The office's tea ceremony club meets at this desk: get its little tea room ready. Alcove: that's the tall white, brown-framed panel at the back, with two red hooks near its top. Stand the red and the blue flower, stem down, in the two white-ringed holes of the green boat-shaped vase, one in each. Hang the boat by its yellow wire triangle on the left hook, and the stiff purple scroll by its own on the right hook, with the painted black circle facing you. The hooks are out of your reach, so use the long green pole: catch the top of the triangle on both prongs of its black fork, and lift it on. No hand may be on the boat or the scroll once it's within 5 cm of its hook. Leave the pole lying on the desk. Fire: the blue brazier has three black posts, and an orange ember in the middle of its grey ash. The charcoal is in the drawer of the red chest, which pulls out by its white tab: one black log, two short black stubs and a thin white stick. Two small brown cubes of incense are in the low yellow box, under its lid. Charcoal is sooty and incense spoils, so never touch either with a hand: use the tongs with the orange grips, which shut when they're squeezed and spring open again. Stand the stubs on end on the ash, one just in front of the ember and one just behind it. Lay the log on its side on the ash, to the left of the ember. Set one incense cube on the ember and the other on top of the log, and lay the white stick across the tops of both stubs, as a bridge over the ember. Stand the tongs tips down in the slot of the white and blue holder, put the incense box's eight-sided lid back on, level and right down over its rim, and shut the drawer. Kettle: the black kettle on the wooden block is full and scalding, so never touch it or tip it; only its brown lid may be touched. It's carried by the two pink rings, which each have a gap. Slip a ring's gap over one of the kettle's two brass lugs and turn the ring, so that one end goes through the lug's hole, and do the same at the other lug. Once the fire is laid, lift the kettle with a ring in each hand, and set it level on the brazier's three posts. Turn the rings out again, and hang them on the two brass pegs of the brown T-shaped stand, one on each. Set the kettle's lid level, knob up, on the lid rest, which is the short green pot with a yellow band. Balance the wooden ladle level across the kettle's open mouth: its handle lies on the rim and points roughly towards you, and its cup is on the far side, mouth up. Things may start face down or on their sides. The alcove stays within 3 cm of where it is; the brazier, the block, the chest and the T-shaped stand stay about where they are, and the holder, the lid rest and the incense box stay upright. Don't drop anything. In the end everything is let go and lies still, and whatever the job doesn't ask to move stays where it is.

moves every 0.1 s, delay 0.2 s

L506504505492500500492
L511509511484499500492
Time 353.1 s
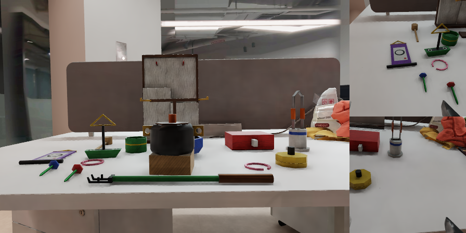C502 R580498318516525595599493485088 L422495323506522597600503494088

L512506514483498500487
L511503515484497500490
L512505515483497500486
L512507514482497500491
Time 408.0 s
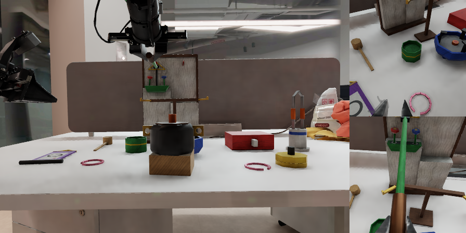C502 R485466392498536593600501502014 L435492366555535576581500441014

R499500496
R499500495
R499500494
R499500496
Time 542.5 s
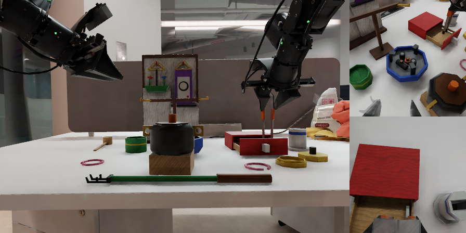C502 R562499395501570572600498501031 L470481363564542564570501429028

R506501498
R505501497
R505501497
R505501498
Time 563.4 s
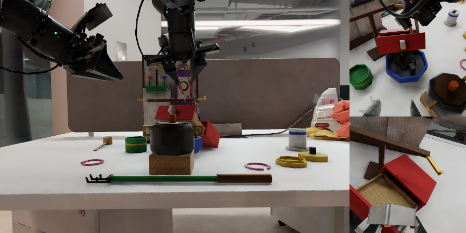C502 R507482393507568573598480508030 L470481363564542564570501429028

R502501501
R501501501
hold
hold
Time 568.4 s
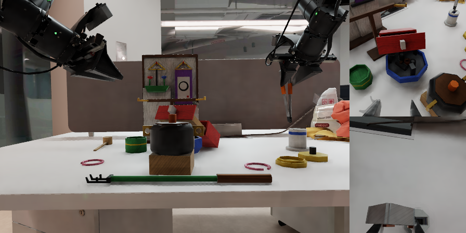C502 R577483400491567574599501512026 L470481363564542564570501429028

R512500503501498502490
R508500502501497502490
R505501501501497502490
R504501501501498502490
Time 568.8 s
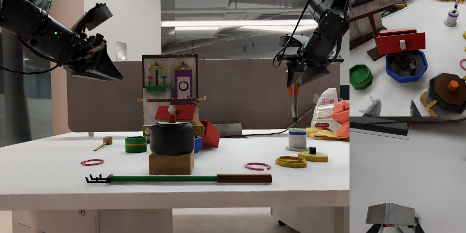C502 R582483401489566574599502513026 L470481363564542564570501429028

R505500501
R505500502
R504499502501497501490
R501498501501497501490
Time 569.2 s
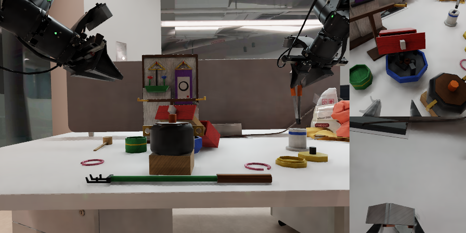C502 R584484401488566574599504513026 L470481363564542564570501429028

R498499500
R497500500
R497499500
R497499500
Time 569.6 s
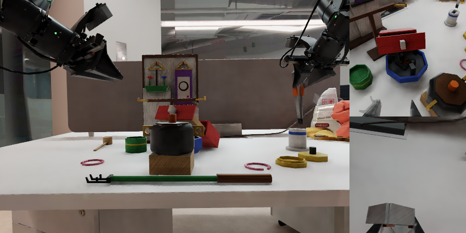C502 R586484401487566574599504514026 L470481363564542564570501429028

hold
hold
hold
hold
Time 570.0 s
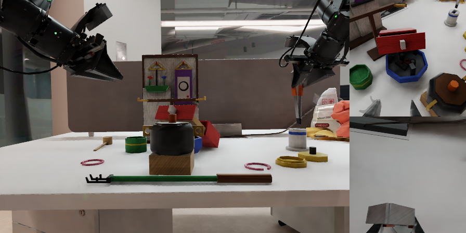C502 R585484401486565574599504515026 L470481363564542564570501429028

hold
R501502500
R500503500501501499490
R500504500501501498490
R501504500501501497490
R500504501
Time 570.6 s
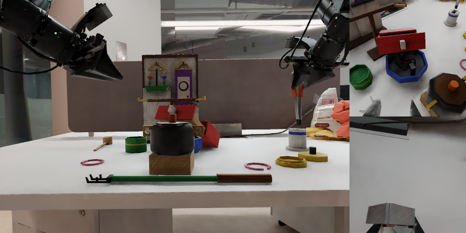C502 R585485401486565574599504515026 L470481363564542564570501429028

R500507500
R500511500
R500515501
R500516501
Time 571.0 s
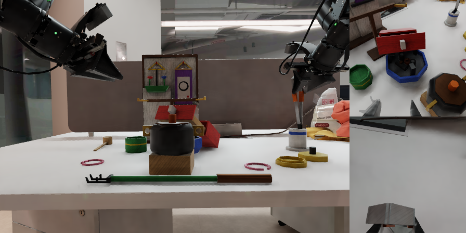C502 R585489401487565575599503515026 L470481363564542564570501429028

R501516501
R501514501
R500511501
R500509501
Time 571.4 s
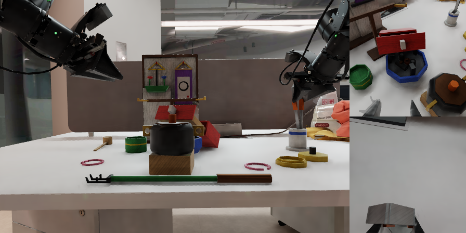C502 R585495401487565575599502515026 L470481363564542564570501429028

R500506501
R500506501
R500507501
R500509500
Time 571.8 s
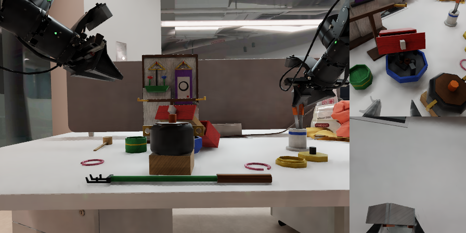C502 R585497401487565575599502515026 L470481363564542564570501429028

R500508500
R500504500
hold
hold
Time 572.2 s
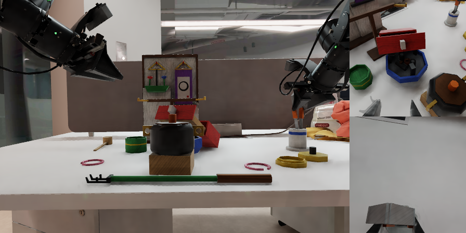C502 R585500401487565575599502515026 L470481363564542564570501429028

hold
R500501500500501500525
R500501500500500500525
R500500500500500500515
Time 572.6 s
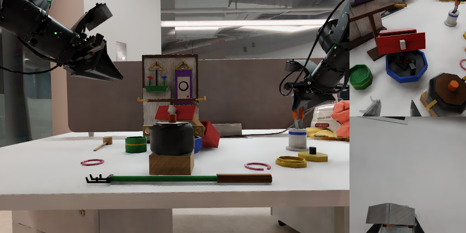C502 R585500401488565575599502515031 L470481363564542564570501429028

hold
hold
hold
hold
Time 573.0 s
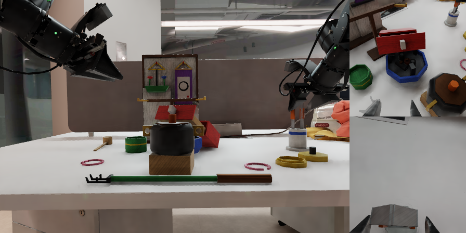C502 R585500401488565575599502515050 L470481363564542564570501429028

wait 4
R501491489 L491502491503500497500
R502481477 L482504483507500494500
R501479482 L485500486506500494500
R489480491502502499500 L489495489507501494500
R474485493501504500500 L488497487507501494500
R465481493501505500500 L486500485507501494500
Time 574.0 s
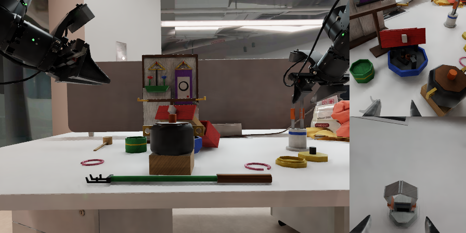C502 R585495395489565575599501514050 L465483357566535566571501429028

R478484496502504500500 L492498491505501496500
R481489497501506500492 L498496497503501498500
R476491496501507500492 L500497499
R464487495502507500495
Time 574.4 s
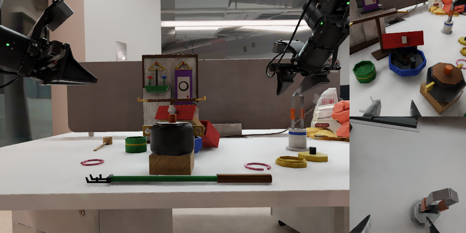C502 R574489393492564576599501510049 L461483353568527568571501429028

R475489497502505501500
R479492497502506501494
R475493496502508500495
R464491495502507500500
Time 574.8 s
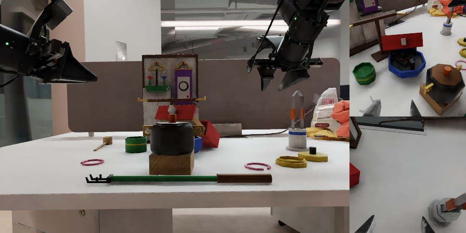C502 R563487392496563578600501504041 L461483353568526568570501429028

R475492497502505501500
R479493498503507501494
R475495498503508500494
R464494497503507500500
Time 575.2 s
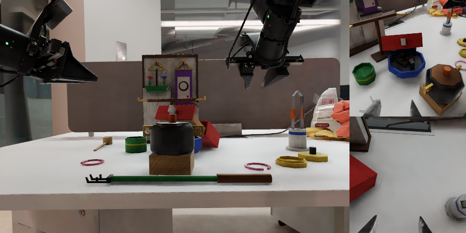C502 R551485390501562579600500498037 L461483353569526568570501429028

R476497498501506500500
R480499498501507500500
R475501497502508500500
R465502496502508500500
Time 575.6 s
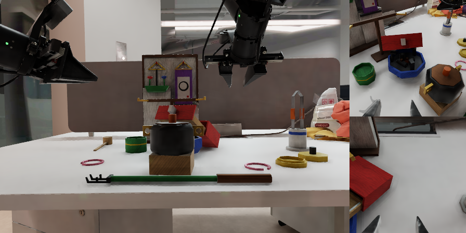C502 R539484389507560580600500491033 L461483353569526568570501429028

R475501497501506500500
R480501497502507499494
R476503498502508499494
R466505496502508499500
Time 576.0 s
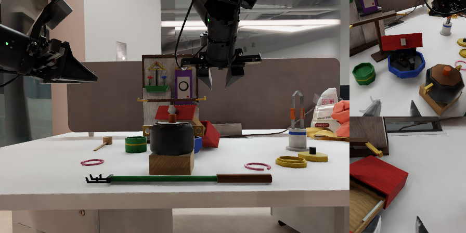C502 R528485388512558580599500485031 L461483353569526568570501429028

R476504496501506500500
R480505496502507500500
R477506498502508500500
R470509496502507499500
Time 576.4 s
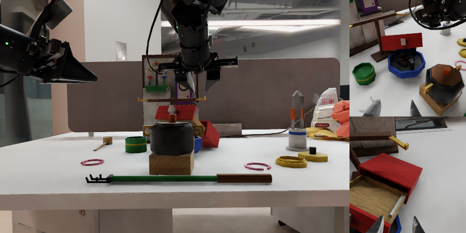C502 R516487387518557580598500479027 L461483353569526568570501429028

R478507495501505499500
R486506497502506499500
R489504499502506499500
R489506498502505499500
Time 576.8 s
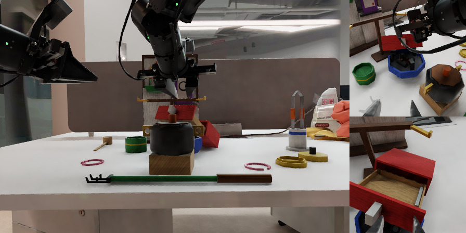C502 R505491386522556580596500473027 L461483353569526568570501429028

R489506497501504499500
R492503498501504499500
R496502499501504499500
R497502499501503499500
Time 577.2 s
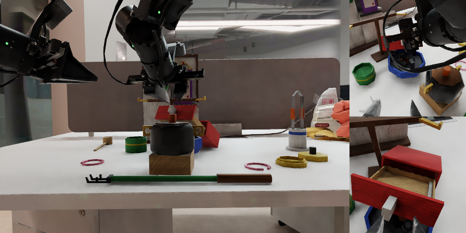C502 R500493385525555580595501469027 L461483353569526568570501429028

R496502499501503499500
R496501499502503498500
R496501499502502498500
R498500499
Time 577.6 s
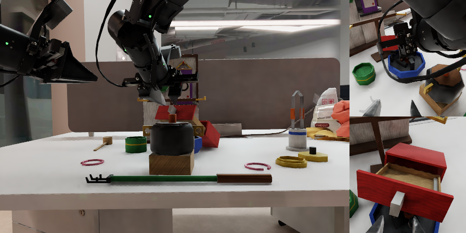C502 R497495385527555579594501467027 L461483353569526568570501429028

hold
R503497500
R503497500
R503497500
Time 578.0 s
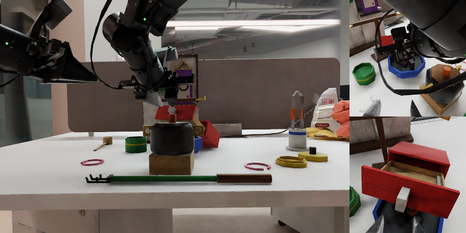C502 R496496385528554579594501467027 L461483353569526568570501429028

R502498500
hold
hold
hold
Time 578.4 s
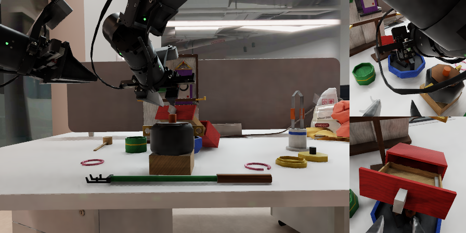C502 R497495385529553579594500466027 L461483353569526568570501429028

hold
R501503506
R503506510
R504508511
R503508510
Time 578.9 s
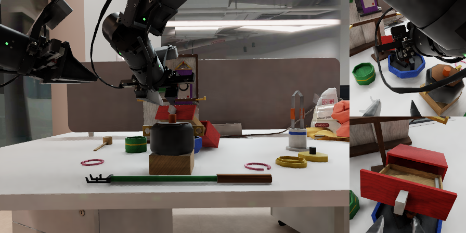C502 R496495385529553580594500465027 L461483353569526568570501429028

R501506509
R499505507
R499504505
R500504506
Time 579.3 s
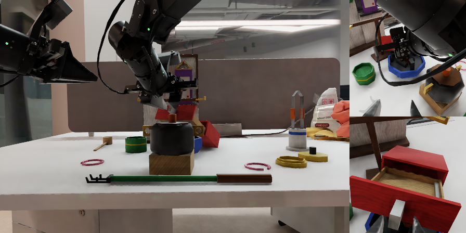C502 R498498389531552579593500464027 L461483353569526568570501429028

R500505507
R500506506
R499504504
R498502502
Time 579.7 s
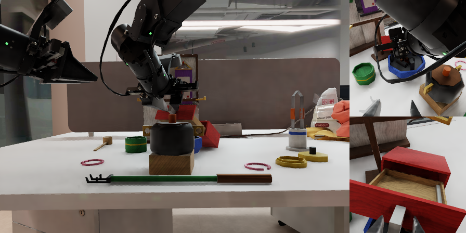C502 R499499390531553579593500464027 L461483353569526568570501429028

R498502502
R498502501
R498502501
R499501501
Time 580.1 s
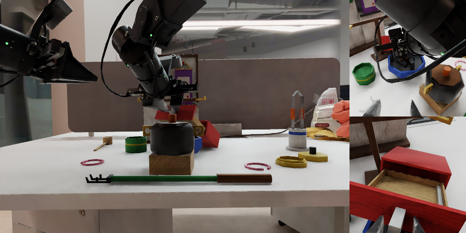C502 R499499391530553579593500465027 L461483353569526568570501429028

hold
hold
R500501500
R500501500500500500473
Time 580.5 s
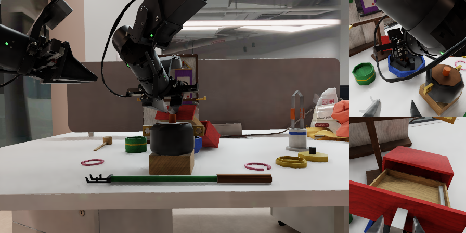C502 R499499391529553579594500465027 L461483353569526568570501429028

R500501500500501500473
R500501500499500500486
R497500500499499501488
R496499500500499502488
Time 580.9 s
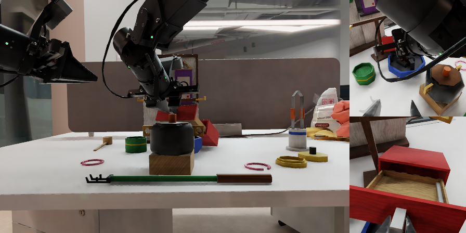C502 R500500391531553579593499464013 L461483353569526568570501429028

R495499500500499502488
R495499500
R496500499
R498500499
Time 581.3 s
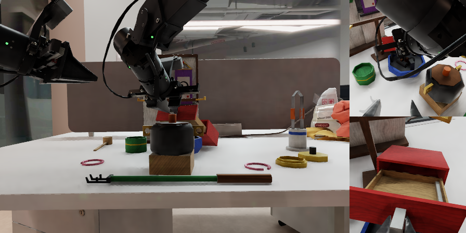C502 R500500391531553579593500464013 L461483353569526568570501429028

R498500499
R498500499
R498500499
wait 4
R500498501
R501496502
R502494502
R503493503
R506492503
R508491503
R512492501
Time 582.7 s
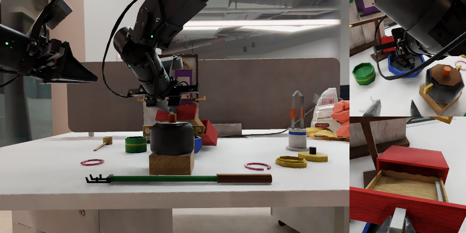C502 R500499392530553579593500464013 L461483353569526568570501429028

R515493499
R516494498
R517494498
R518493497502502498490
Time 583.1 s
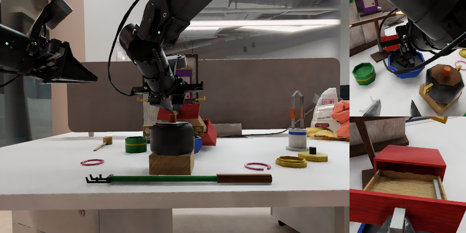C502 R502499391528555579594501466012 L461483353569526568570501429028

R518492497502502498490
R518491498502502498491
R519491499503501498491
R522491499503501498491
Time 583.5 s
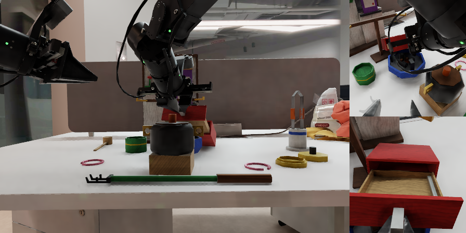C502 R506500388527556578594501467010 L461483353569526568570501429028

R524491500503501498491
R527491502503501497491
R528491502503501497491
R529492502503501497491
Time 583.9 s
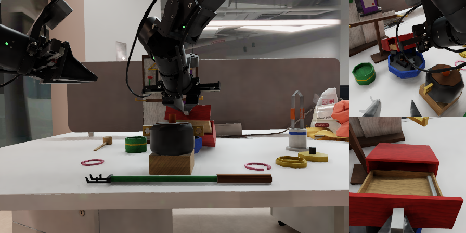C502 R508499386521557580596502474010 L461483353569526568570501429028

R530492503503502497491
R527492504504504496491
R527493505504505496491
R528492504503505496491
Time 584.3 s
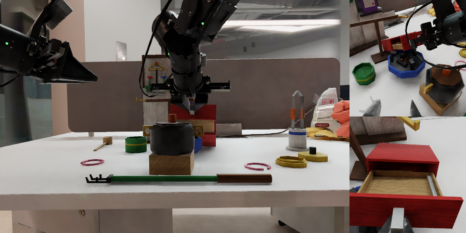C502 R512499385514557581598503481010 L461483353569526568570501429028

R529492504503504495491
R529493504503505495491
R528493504504505495491
R528493503503505495491
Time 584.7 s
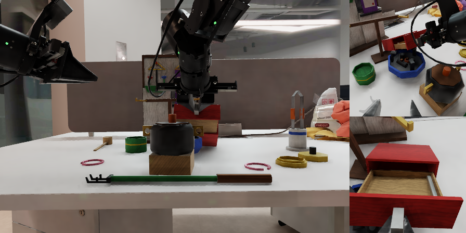C502 R514499385510557582599504485010 L461483353569526568570501429028

R528492504503506495491
R525492504503507495491
R522493504503507495491
R521493505503508495491
